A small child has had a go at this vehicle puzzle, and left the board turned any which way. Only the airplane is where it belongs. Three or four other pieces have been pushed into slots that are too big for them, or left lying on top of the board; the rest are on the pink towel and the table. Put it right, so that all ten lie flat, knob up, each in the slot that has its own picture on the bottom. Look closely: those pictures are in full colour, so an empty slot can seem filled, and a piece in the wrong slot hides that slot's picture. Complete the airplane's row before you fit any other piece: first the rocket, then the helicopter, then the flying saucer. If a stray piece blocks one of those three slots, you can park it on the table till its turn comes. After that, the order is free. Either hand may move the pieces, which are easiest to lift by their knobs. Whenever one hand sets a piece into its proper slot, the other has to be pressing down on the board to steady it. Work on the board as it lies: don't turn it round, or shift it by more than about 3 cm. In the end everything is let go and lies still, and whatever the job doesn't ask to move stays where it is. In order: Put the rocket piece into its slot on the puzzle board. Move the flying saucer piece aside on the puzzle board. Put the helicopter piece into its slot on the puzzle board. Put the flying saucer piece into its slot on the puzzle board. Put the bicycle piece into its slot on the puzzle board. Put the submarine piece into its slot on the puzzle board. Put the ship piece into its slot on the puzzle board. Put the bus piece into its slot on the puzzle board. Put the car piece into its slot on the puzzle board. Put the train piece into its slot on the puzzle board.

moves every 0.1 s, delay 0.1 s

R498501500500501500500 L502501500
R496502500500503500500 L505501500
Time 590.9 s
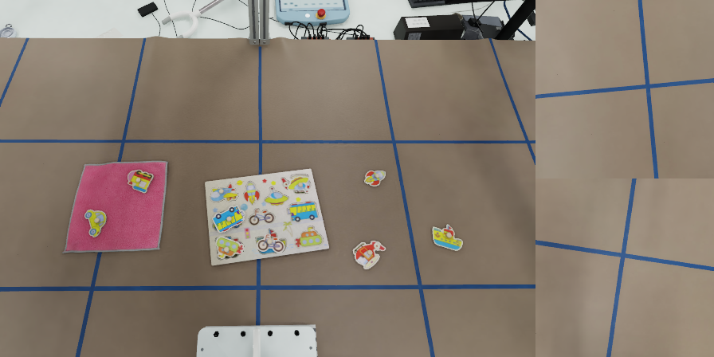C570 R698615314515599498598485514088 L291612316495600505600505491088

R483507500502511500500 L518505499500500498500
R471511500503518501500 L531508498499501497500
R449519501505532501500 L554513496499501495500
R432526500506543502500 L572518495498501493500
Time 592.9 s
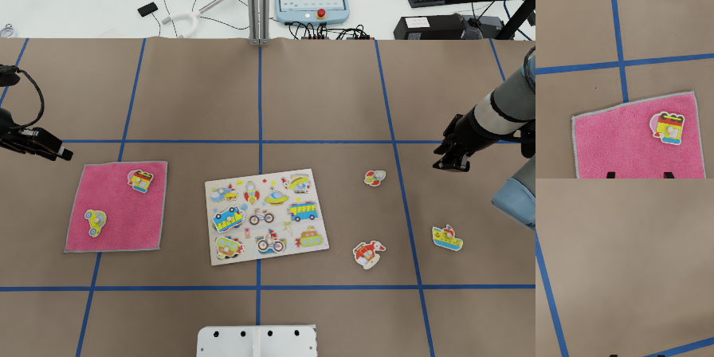C570 R607651314503600499466501406034 L394639310529596498595470489042

R417529499501549503500 L613528492498502489478
R441520499501534502500 L614528492498501489482
R464512499500520501500 L614529492498501489478
R481506499500511501500 L614528491498501489483
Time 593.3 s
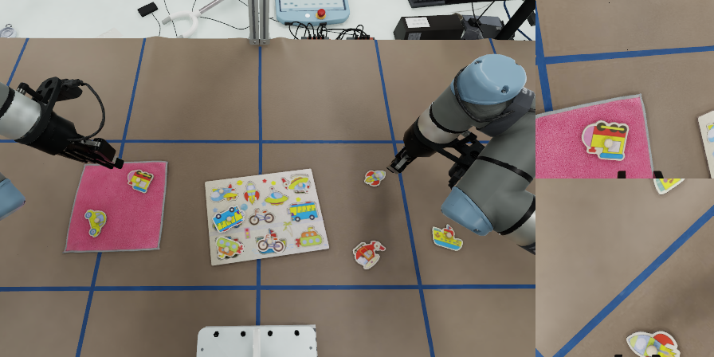C570 R586659314501600500429500429028 L421646308538592496592462488024

R490503500500505501500 L611528491498501489478
R495501500 L609527491498501489483
R497500500 L596524492498501490487
R498500500 L583520493498501492492
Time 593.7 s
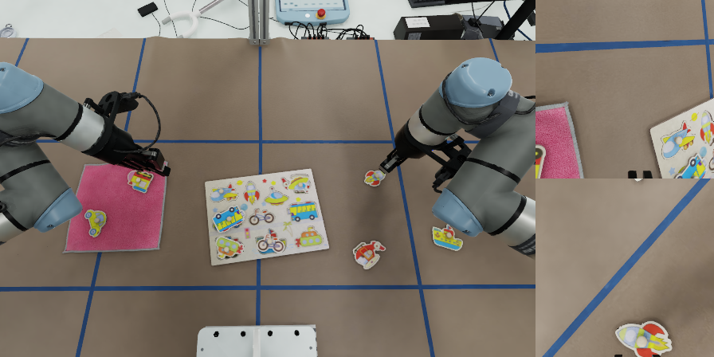C570 R583660314500600500425500434028 L447652306546589494588454488007

L561514495499501494495
L542510496499501496500
L525506498
L514503499
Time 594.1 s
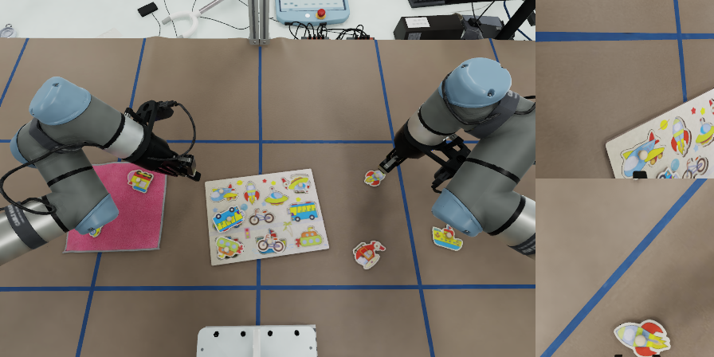C570 R582660314500600500425499434028 L463656305551586492585449488000

L508501500
L504500500
L503500500
hold
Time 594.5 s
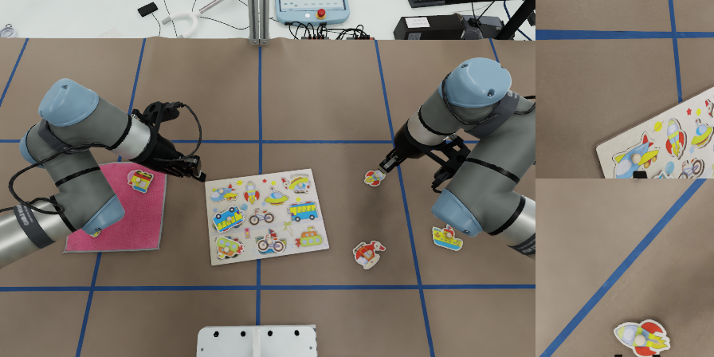C570 R582660314500600500425499434028 L466657305551585492584448488000

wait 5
L499503500
R500500499 L499506500
R499505498 L500512500
R498510497 L500518499
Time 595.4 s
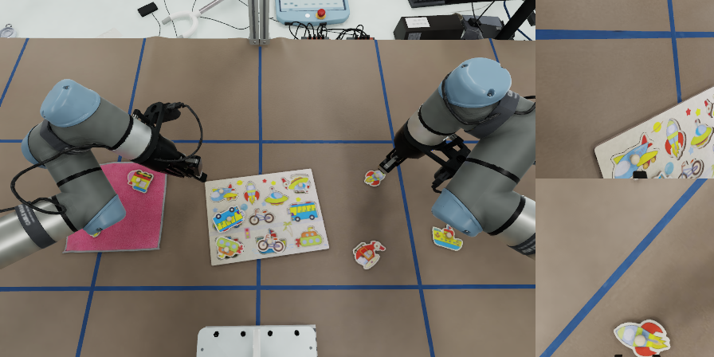C570 R582660314500600500425499434028 L466658305552585492584448488000

R497519496 L501522499
R497526496 L502526499
R497530497 L501527500
R498532498 L501527500
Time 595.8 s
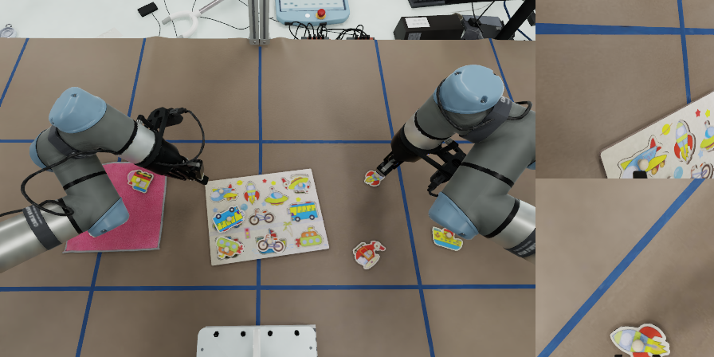C570 R582663313500600499425500434028 L466662304552585492584448488000

R498529499 L501524500
R498525500 L501522500
R499518500 L501517500
R499512500 L500514500
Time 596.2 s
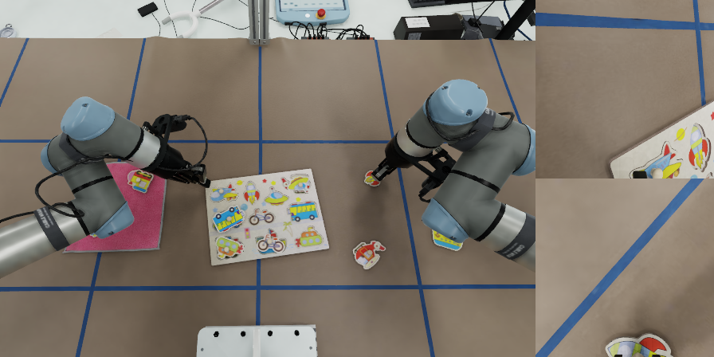C570 R582671313500600499425500434028 L467669304552585492584448488000

R499507500 L500509500
R499504500 L500506500
R499502500 L500504500
hold
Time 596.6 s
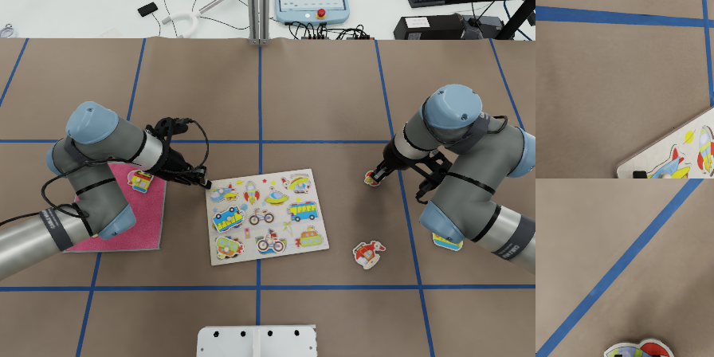C570 R582673312500600499425500434028 L467671304552585492584448488000

hold
hold
hold
hold
R500500500500500500471
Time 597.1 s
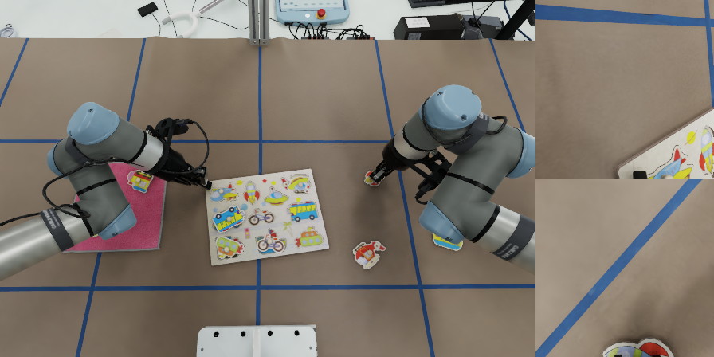C570 R581673313500600500425499434028 L467672304552585492584448488000

R500500500500500500471
R500500500500500500471
hold
R500500500500500500481
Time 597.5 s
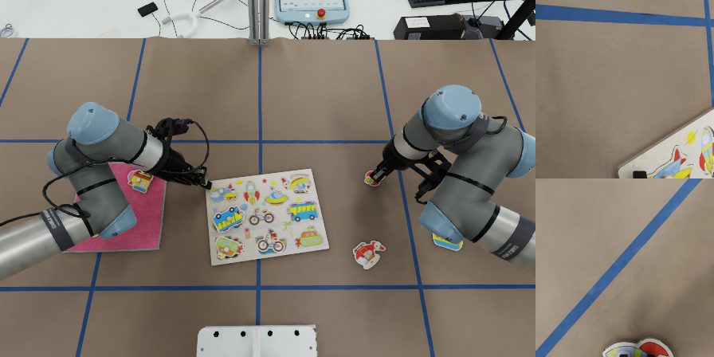C570 R581673313500600500425499434016 L467672304552585492584448488000

R500500500500500500488
R500500500500500500488
R500497500500500500488
R500495500
R499485500
R499476500 L500501500
R493468500500497500490
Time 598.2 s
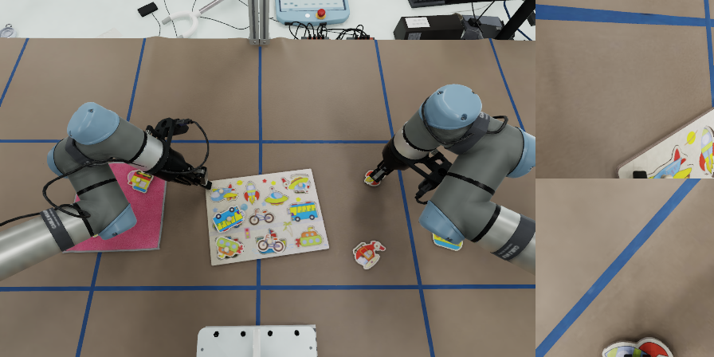C570 R581671312500600500425499434012 L467672304552585492584448488000

R487463499500494500490
R469468496500486500490
R451473494500478500490
R430482491500469500490
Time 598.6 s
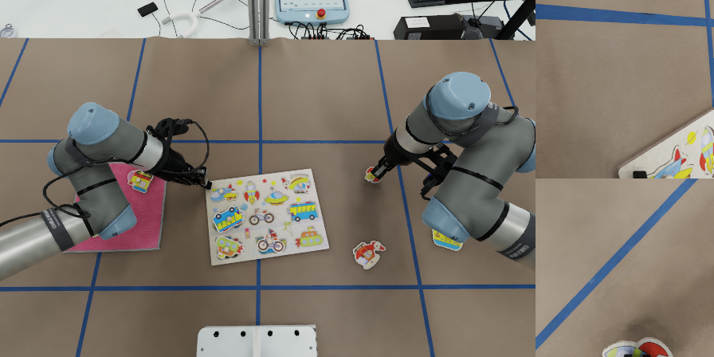C570 R576663312500600500430499429012 L467672304552585492584448488000

R413489488500462500490
R402494487500457500490
R396497486500454500490
R393499485500453500490
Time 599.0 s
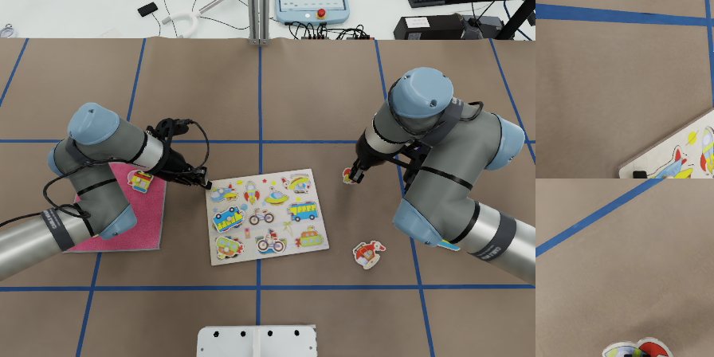C570 R555661309500600500456499410012 L467672304552585492584448488000

R391499485500452500490
R390500485500452500490
R390500485500452500490
R394501485500453500490
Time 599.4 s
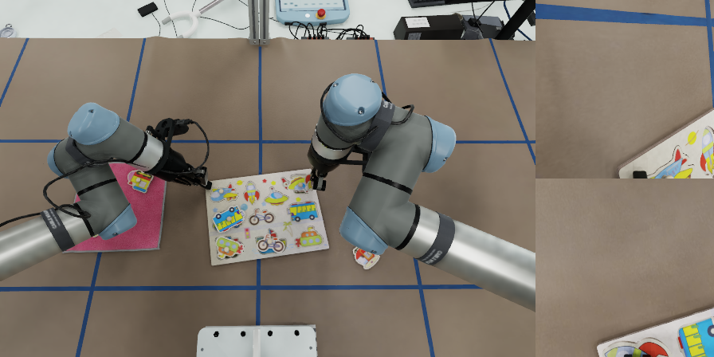C570 R529661306500600500495500400012 L467672304552585492584448488000

R398503485500455500490
R413507487500462500490
R427511490500469500490
R448516493500479500490
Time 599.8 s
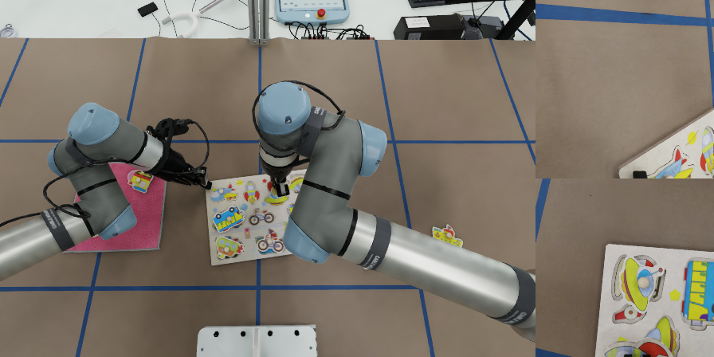C570 R508662303500600499526500404012 L467672304552585492584448488000

R464518495501486500490
R478518497501492500490
R487517498500496500490
R493513499
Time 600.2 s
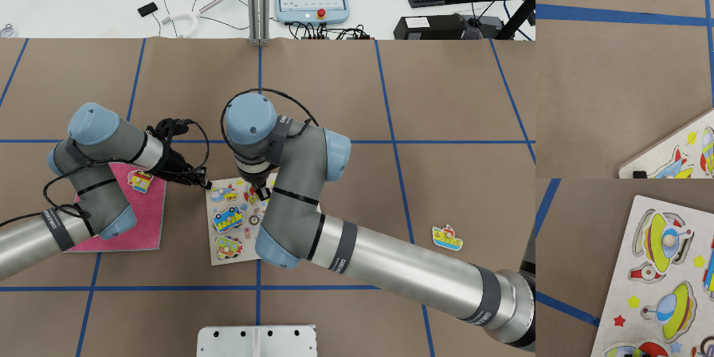C570 R498666302500600500540500408012 L467672304552585492584448488000

R496509500
R498506500
R498503500
hold
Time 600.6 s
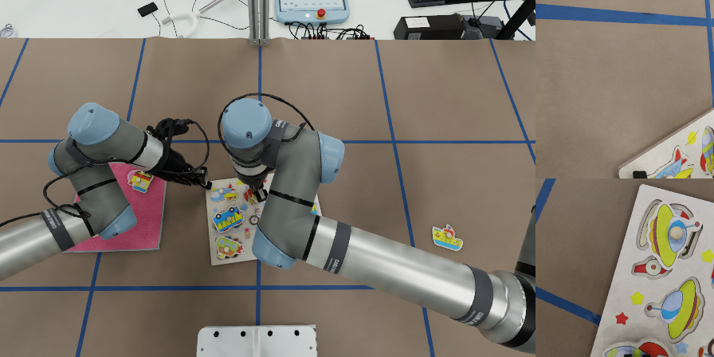C570 R497668302500600500541500409012 L467672304552585492584448488000

hold
hold
L500501500
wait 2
L500502500
L500502500
L500502500
hold
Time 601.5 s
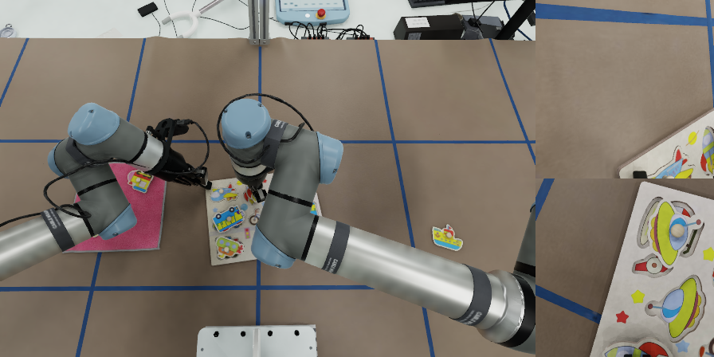C570 R496669302500600499541500409012 L467672305552585492584448487000

hold
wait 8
R497501498
R494502496
R492502495
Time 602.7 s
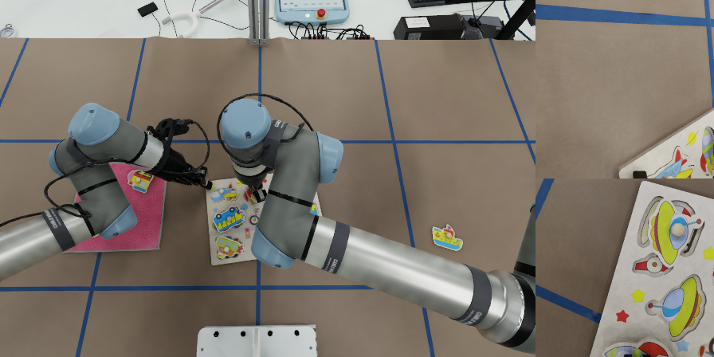C570 R496669301500600499541500409012 L467672305552585492584448487000

R492503496
R494504498
R496504499
R498505500
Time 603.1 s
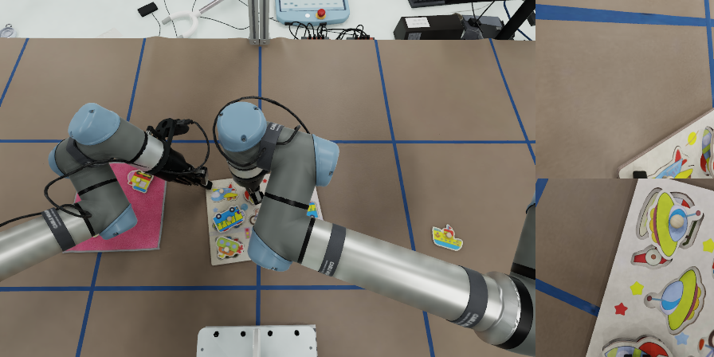C570 R495669301500600499541499409012 L467672305552585492584448487000

R499505500
R499505500
R499505500
R499505500
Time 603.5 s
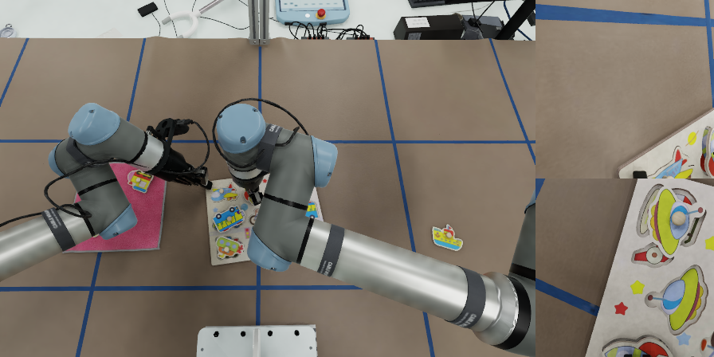C570 R494670300500600499541499409012 L467672305552585492584448487000

R500505500
R500505500
R500504500
R500504500
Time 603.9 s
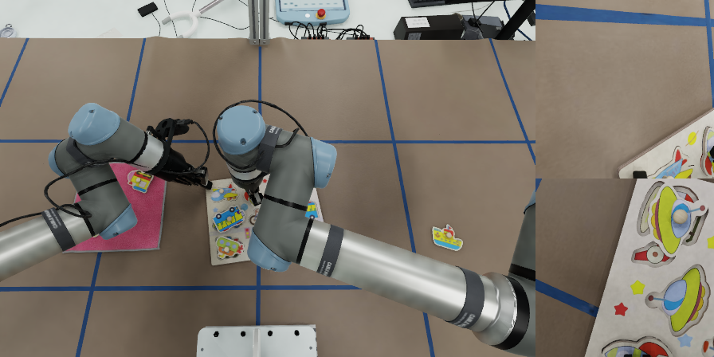C570 R494671300500600499541500409012 L467672305552585492584448487000

R500503500501500500517
R500502500501500500517
R500501500500500500517
R500501500500500500517
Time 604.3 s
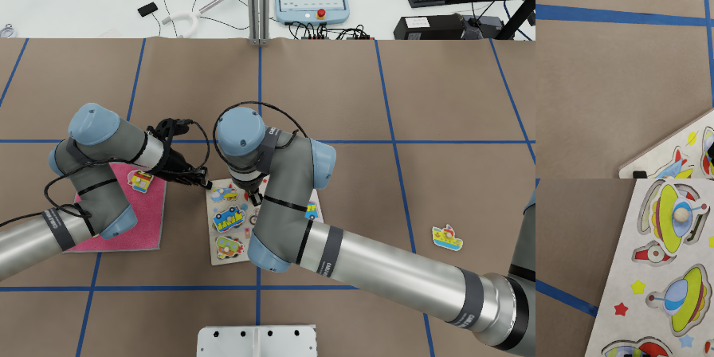C570 R494672300500600500541500409014 L467672305552585492584448487000

R500501500500500500514
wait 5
R500498500
R500496500
R501489500
R501482501
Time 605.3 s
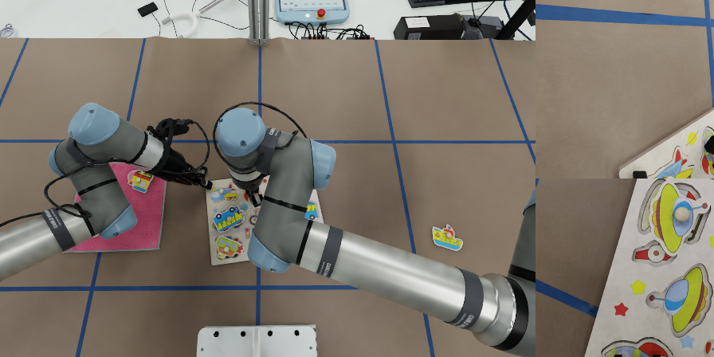C570 R494672300500600500541500409029 L467672305552585492584448487000

R510476502500503500500
R518472504500506500500
R538476507500514500500
R554481509500520500500
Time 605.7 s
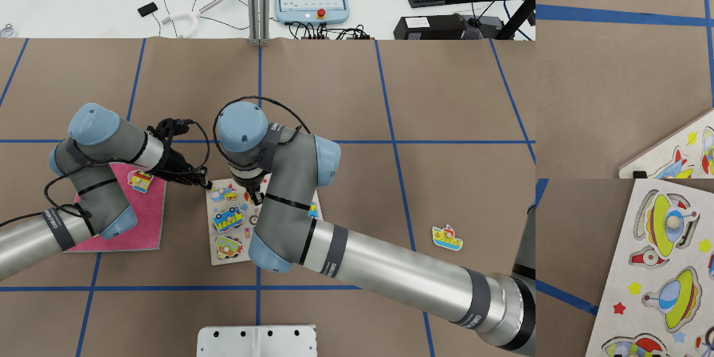C570 R496667300500600500539500408029 L467672305552585492584448487000

R571488511500526499500
R582494512500530499500
R577500511500529500500
R570504510500526500500
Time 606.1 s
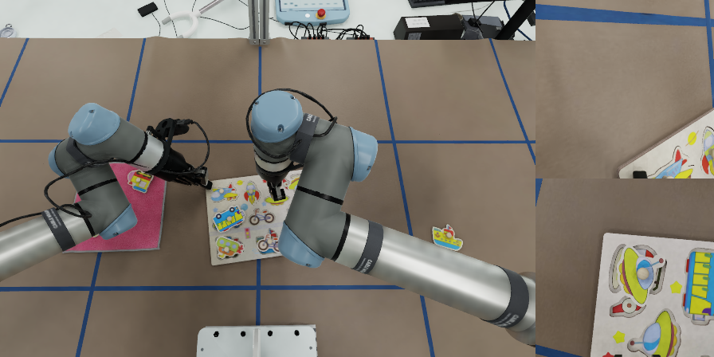C570 R511664303500600500521500402029 L467672305552585492584448487000

R552508508500519500500
R535510506500513500500
R522510504500507500500
R512509503500504500500
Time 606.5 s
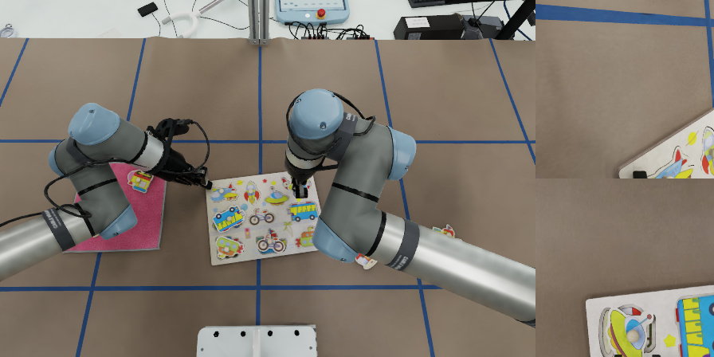C570 R525666305500600500502500400029 L467672305552585492584448487000

R507507502
R505505502
R503503501
R502501501
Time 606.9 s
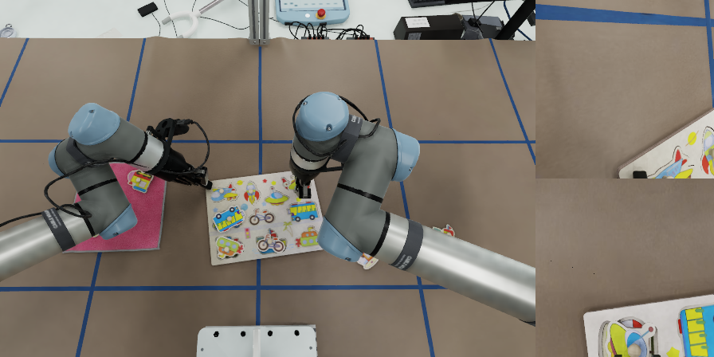C570 R526668305500600500501500400029 L467672305552585492584448487000

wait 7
R501504500
R502507500
R502512500
R502515500
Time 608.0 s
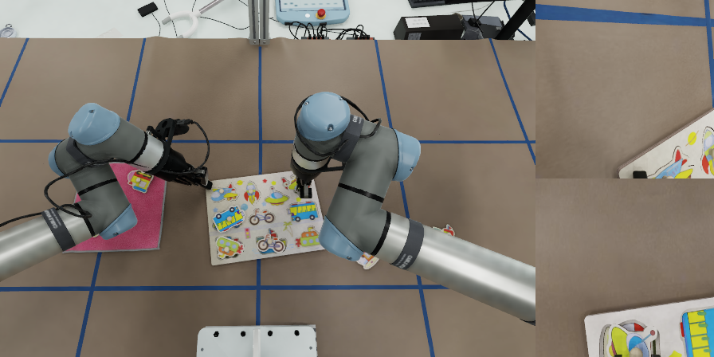C570 R527669305500600500500500400029 L467672305552585492584448487000

R502514500
R501512499
R500508499
R500505499
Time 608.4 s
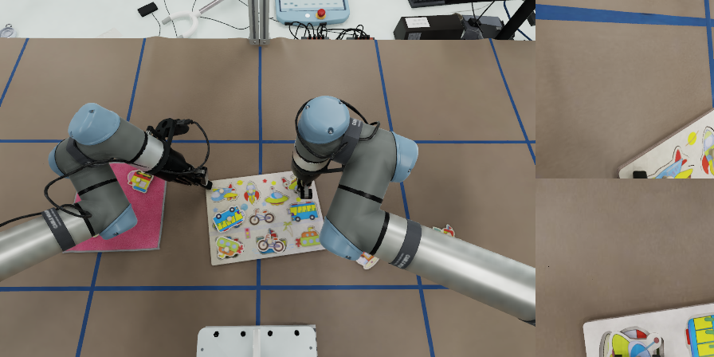C570 R528672306500600500500500400029 L467672305552585492584447487000

R500503498500500500471
R499502498500500500471
R499502498500500500471
R499501499
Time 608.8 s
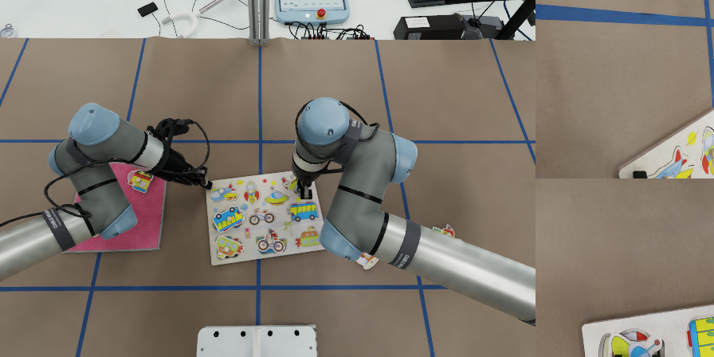C570 R528672305500600500500500400019 L467672305552585492584447487000

R500501499500499500481
R500501499500499500488
R500501499500499500488
R500501499500500500488
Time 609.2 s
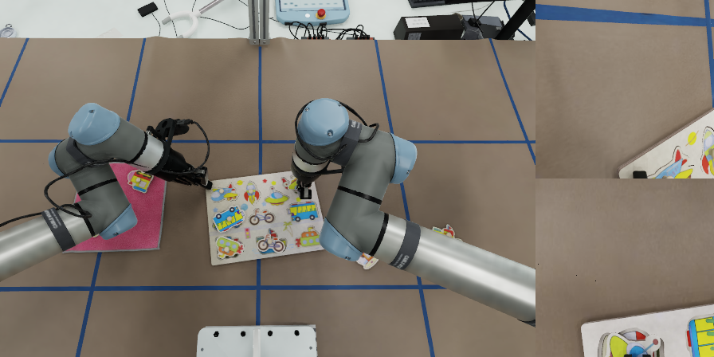C570 R528672305500600500500500400012 L467672305552585492584447487000

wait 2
R500499499
R500496499
R500487499
R500478500
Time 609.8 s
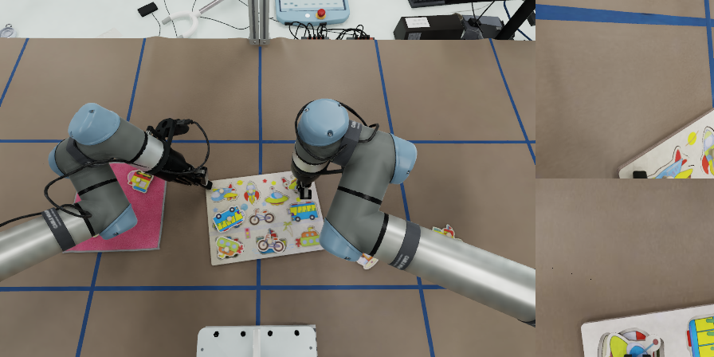C570 R528672305500600500500500400012 L467672305552585492584447487000

R504470501500495500490
R509465503500490500490
R520469505500478500490
R529475506500467500490
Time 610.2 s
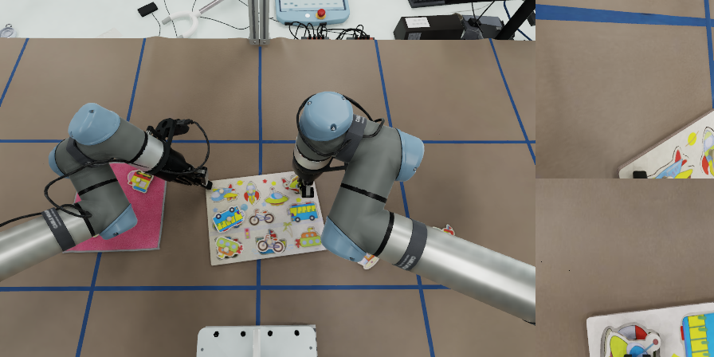C570 R528667305500600500504500400012 L467672305552585492584447487000

R540483507500453500490
R549490509500443500490
R553496509500439500490
R555500510500437500490
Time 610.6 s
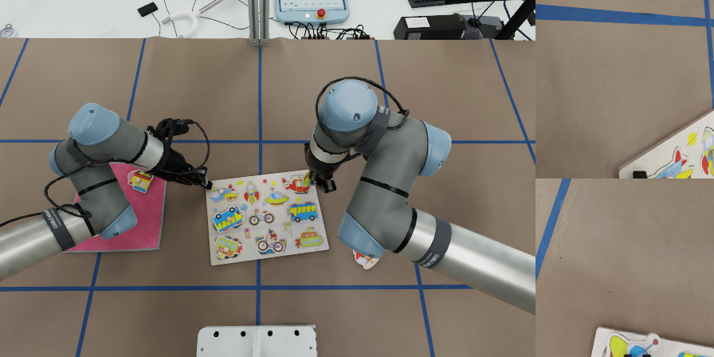C570 R539662307501600500544500410012 L467672305552585492584447487000

R548506508500446500490
R542511507500455500490
R531516505500469500490
R522520504500480501490
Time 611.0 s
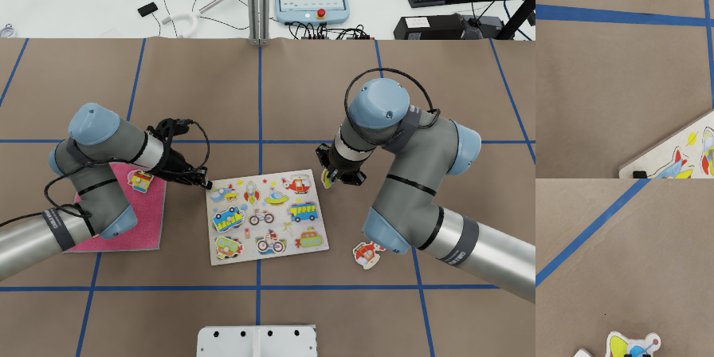C570 R549664308501600500576500435012 L467672305552585492584447487000

R515520503500488500490
R510519502500494500490
R506514502500497500490
R504510501
